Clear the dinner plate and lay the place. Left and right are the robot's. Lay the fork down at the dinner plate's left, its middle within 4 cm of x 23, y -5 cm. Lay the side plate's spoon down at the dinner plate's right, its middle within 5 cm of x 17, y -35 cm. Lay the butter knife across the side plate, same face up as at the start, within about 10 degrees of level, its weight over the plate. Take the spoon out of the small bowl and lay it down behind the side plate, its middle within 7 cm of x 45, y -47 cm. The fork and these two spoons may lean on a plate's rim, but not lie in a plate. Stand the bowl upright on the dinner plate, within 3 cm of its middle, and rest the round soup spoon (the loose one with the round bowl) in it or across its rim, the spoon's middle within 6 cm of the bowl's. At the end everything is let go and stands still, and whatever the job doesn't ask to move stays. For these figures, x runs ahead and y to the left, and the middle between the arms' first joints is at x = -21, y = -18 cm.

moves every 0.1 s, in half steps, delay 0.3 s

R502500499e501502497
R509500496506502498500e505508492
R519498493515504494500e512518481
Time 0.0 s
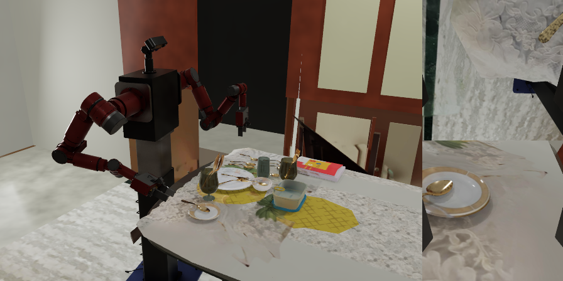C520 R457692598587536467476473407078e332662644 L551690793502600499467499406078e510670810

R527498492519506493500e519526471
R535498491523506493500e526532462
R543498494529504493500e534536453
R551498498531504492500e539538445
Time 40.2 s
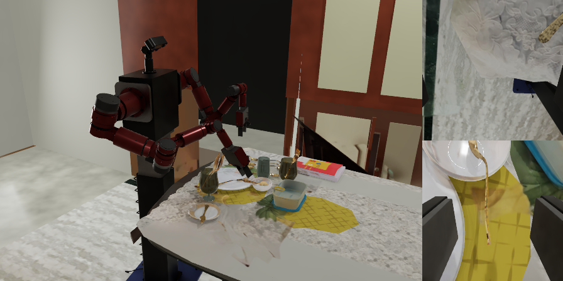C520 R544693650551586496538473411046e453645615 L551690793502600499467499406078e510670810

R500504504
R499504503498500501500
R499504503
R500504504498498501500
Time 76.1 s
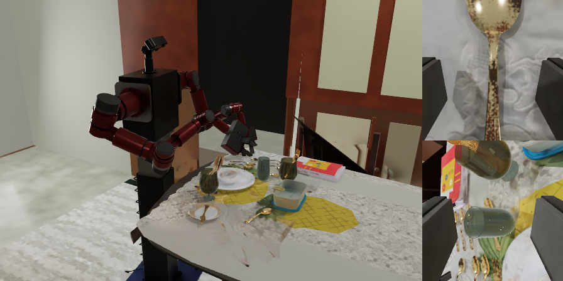C520 R552667664574565517457565437046e452647612 L558712761520594472419500442053e501677822

L501508497500500500488
L500504500500500500488
L500502500500500500488
L500500500500500500488e495502491
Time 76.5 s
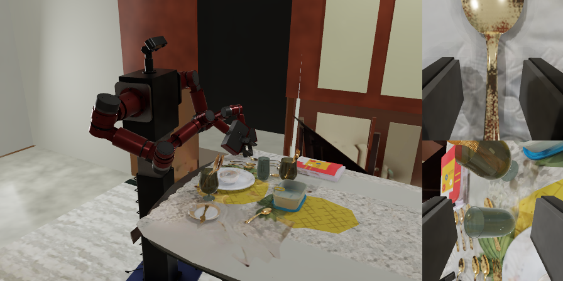C520 R552667664574565517457565437046e452647612 L559714760520594471419500442032e501678822

L500500500500500500490
L499500498498500501492
L500500500500500500494
L500500500500500500495
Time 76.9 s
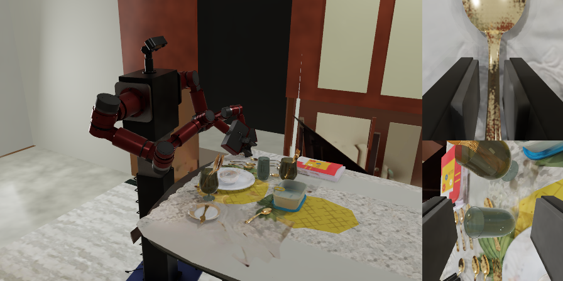C520 R552667664574565517457565437046e452647612 L559714760521594472418500442011e500678821

L499500498500500500495
L500500500500500500495
L500490500500500500504
L500480500
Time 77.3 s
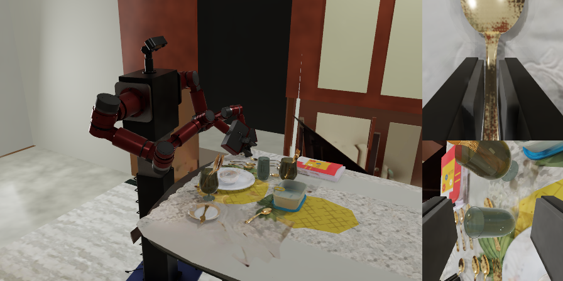C520 R552667664574565517457565437046e452647612 L559714760520594471418500442008e500678821

L505478492
L511480485
L513478482502498499500
L508484486
L508484486
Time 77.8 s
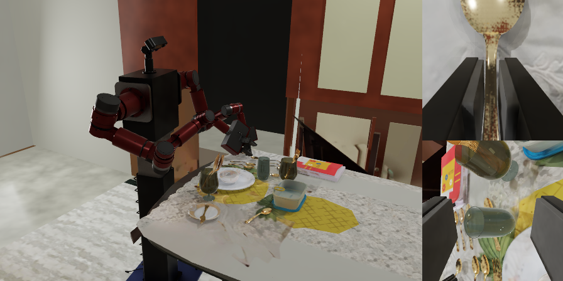C520 R552667664574565517457565437046e452647612 L559711759520594472418500442008e502677820

L510480486
L513478482502498499500
L513478482
L511478485
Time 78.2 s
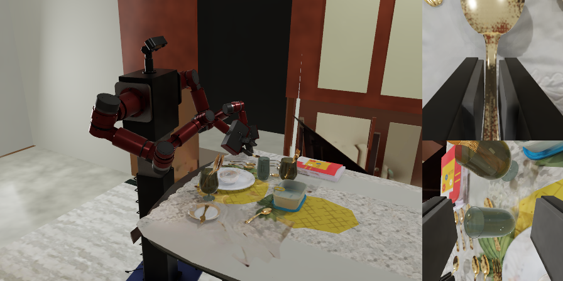C520 R552667664574565517457565437046e452647612 L561707756521594473419501442008e505675816

L510478486501500497500
L510478486
L510480486501498497500
L506490493e503496484
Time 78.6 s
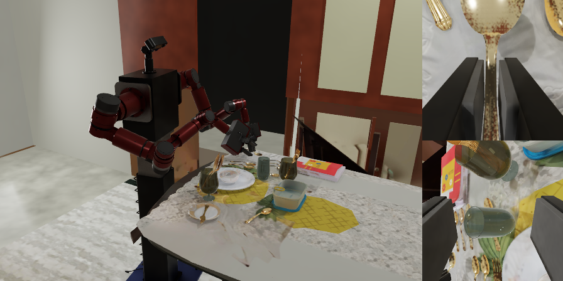C520 R552667664574565517457565437046e452647612 L563703753522594474419502441008e508672812

hold
hold
hold
hold
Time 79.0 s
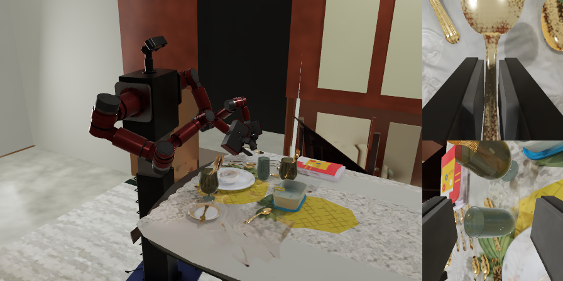C520 R552667664574565517457565437046e452647612 L565700751523594475420504441008e510671809

L495500487499502503500e503496492
L482504453498506507500e507490474
L467504412499512509500e511480449
L448502379499518513500e512468429
L432498359499522515500e512456414
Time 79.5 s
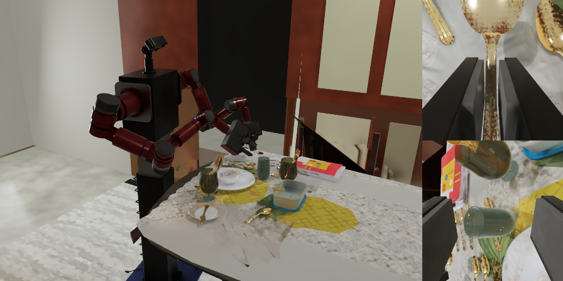C520 R552667664574565517457565437046e452647612 L564701748521594475419503442008e510670807

L421490354502522512500e509446405
L413482360505522509500e504436402
L411478373508522505500e498428405
L417474393511518502500e491426409
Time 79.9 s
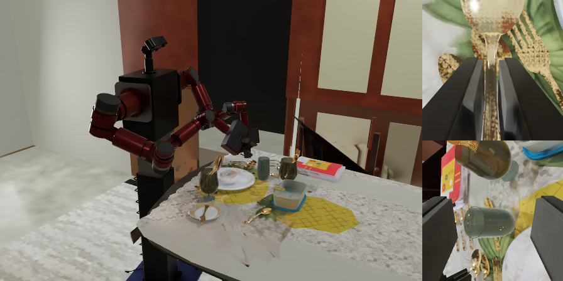C520 R552667664574565517457565437046e452647612 L551702722508596473411494454008e512662792

L429474414510514498500e487428421
L443476434509510496500e485438437
L462480457507506495500e485452454
L479484474e491472476
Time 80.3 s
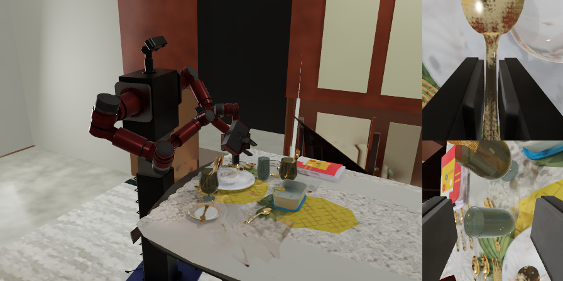C520 R552667664574565517457565437046e452647612 L532698697500598479406493467008e511649773

L493494492e496488491
hold
hold
hold
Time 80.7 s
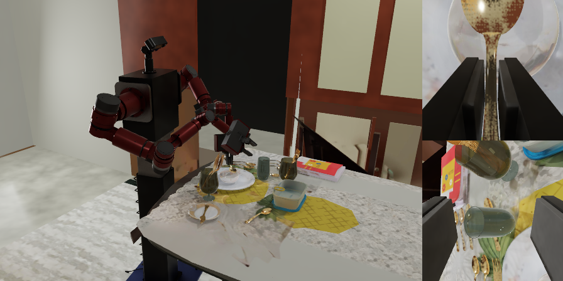C520 R552667664574565517457565437046e452647612 L525695689502599483405496471008e509640765

hold
L494510502504500500500
L491522504508502499500
L490522502508502499500
L488522502506502500500
L488522502506502500500e478510487
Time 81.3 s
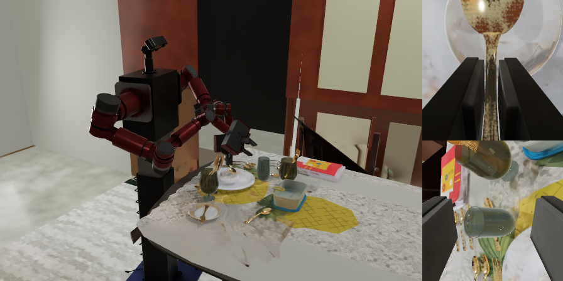C520 R552667664574565517457565437046e452647612 L525697689502599485405497470008e508640764

L489522504506502500500e475510486
L487518499
L497516499
L500510500
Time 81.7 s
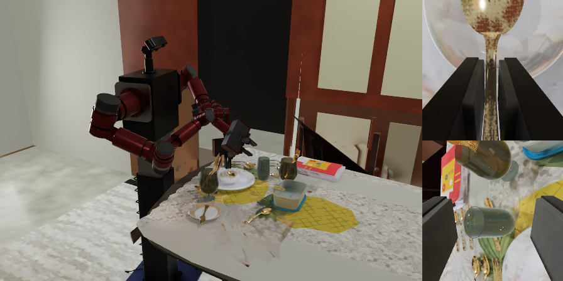C520 R552667664574565517457565437046e452647612 L523701690502600491404500471008e505640762

L500506500
L500504500500500500514
L498500501500500500507
hold
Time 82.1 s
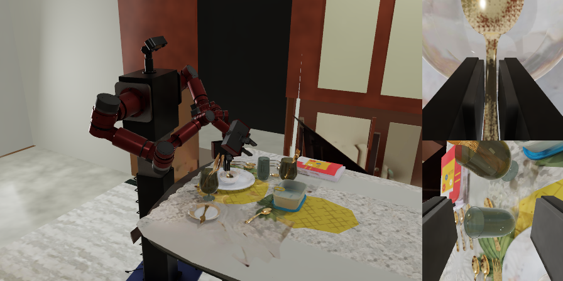C520 R552667664574565517457565437046e452647612 L522704690502600491404499472008e504641761

hold
hold
hold
hold
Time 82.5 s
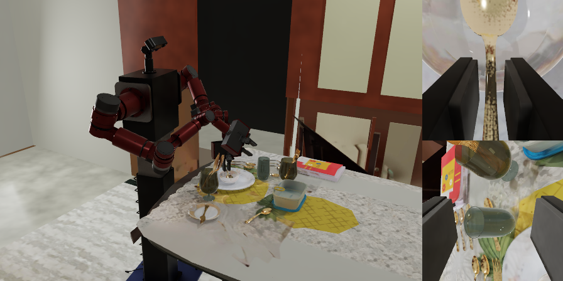C520 R552667664574565517457565437046e452647612 L522704690502600491404499472015e504641761

L500488500
L500476500
L501480497
L501480502
L498474505
L498474505496500500500
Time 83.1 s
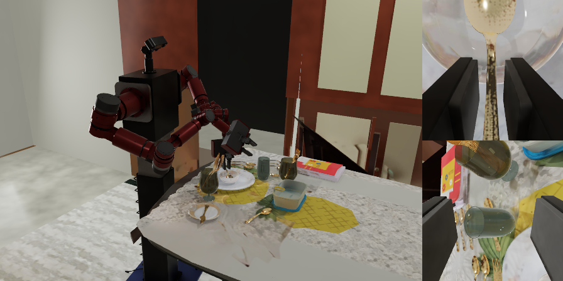C520 R552667664574565517457565437046e452647612 L522702690502600491404499472015e504641761

L500474506e502516510
L500484506
L495482504496502501531
L497478508496502501531
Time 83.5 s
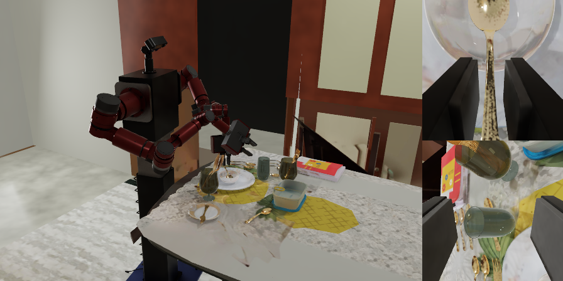C520 R552667664574565517457565437046e452647612 L521696692502599490404499471015e505641762

L500476511497500499515
L501480508
L500492504
L500500500
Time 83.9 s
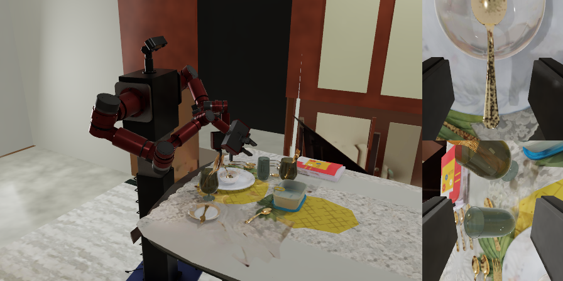C520 R552667664574565517457565437046e452647612 L521692693502599488404498472046e506643764

hold
hold
hold
hold
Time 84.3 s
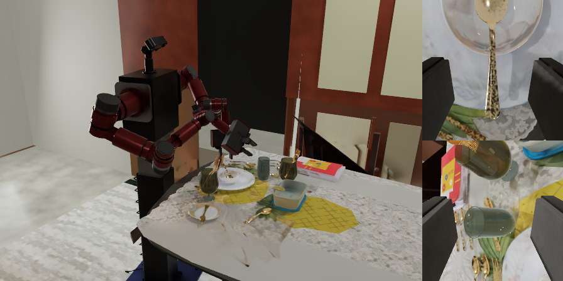C520 R552667664574565517457565437046e452647612 L521690694502599488404499472046e506644765

L504494509e507500508
L513480536501498502500e526502524
L527464567503496503500e545502545
L535454587e557498560
L534450596504500499500e559494565
L527458588507500497500e547490557
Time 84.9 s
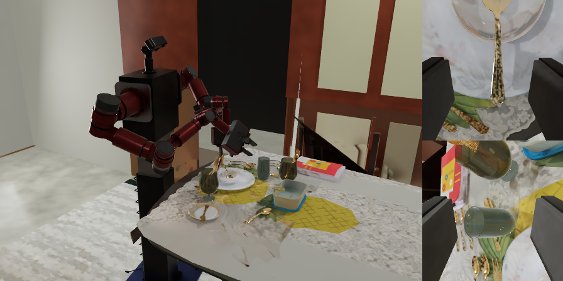C520 R552666664574565517457565437046e452647612 L522687700501599488404498472046e510644768

L518474558e529492538
L510490522e513498517
L504498505
hold
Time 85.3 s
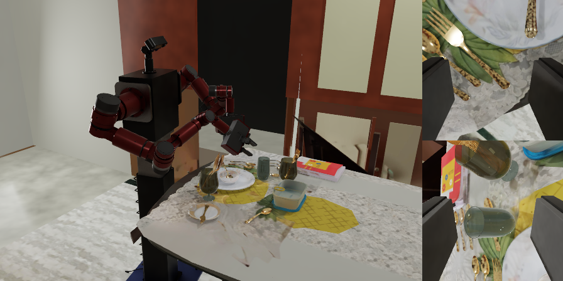C520 R552666664574565517457565437046e452647612 L527678718501600492404499472046e520643779

hold
hold
hold
hold
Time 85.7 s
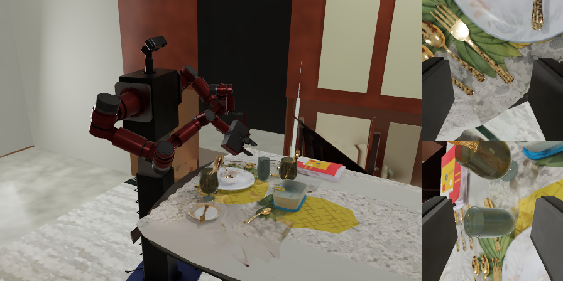C520 R552666664574565517457565437046e452647612 L528677720501600492404499471046e521642781

hold
hold
hold
hold
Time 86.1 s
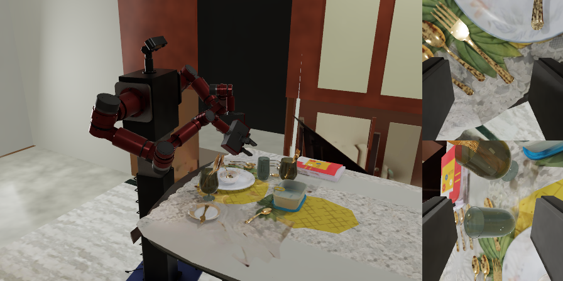C520 R552666664574565517457565437046e452647612 L528677720501600492404499471046e521642781

hold
hold
hold
hold
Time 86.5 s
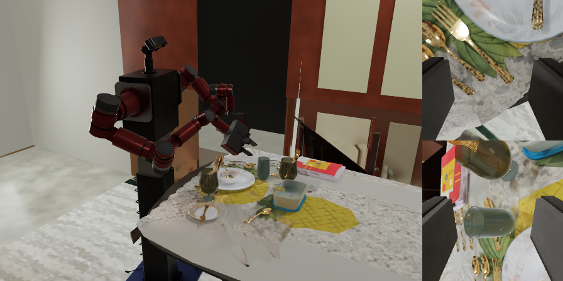C520 R552666664574565517457565437046e452647612 L528677720501600492404499471046e521642781

done
